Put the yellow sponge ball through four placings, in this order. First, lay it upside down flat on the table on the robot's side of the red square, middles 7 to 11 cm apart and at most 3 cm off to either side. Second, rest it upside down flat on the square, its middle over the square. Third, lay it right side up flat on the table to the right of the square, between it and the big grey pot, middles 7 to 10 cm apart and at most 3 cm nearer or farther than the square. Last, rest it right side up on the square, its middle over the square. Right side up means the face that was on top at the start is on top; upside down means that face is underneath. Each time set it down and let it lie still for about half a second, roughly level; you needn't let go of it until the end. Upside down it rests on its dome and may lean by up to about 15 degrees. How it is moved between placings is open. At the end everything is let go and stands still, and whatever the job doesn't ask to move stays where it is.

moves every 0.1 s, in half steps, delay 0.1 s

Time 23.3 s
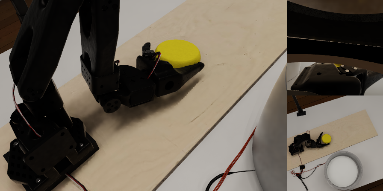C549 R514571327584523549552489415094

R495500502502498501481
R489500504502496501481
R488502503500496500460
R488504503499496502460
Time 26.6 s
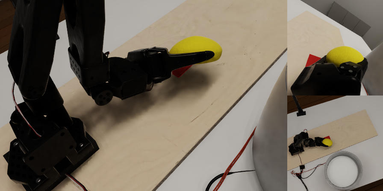C549 R512566327581523554442543570066

R529508493547522532490
R549518487509520508490
R545510487499514497490
R535520485497512501490
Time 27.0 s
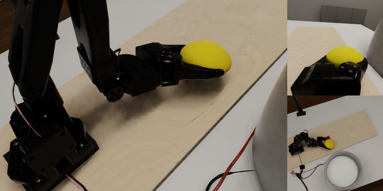C549 R517567327583522551446510584066

R532526488497510501490
R527524488499510502490
R517522490499506502490
R508522491
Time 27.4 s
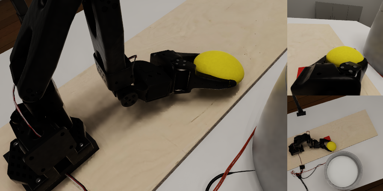C549 R521572326585524546450509586066

R505514493
R503506497499502497530
R500502500499500497530
R497502503501498498524
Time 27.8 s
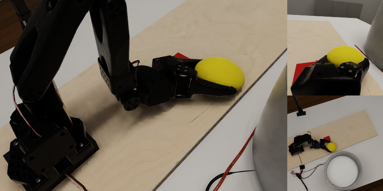C549 R521575326585527546450509586079

R496500509501496498507
R497502507
R498506504503500514500
R503512499504506530500
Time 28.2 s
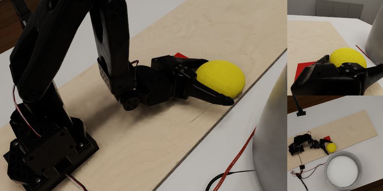C549 R521575327584528547450508586094

R506502501504506517500
hold
hold
hold
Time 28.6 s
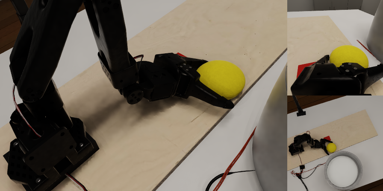C549 R521576327582535546451502587094

R502502495500502500482
R502502490500504500482
R503502488500504500460
R502504490500504500460
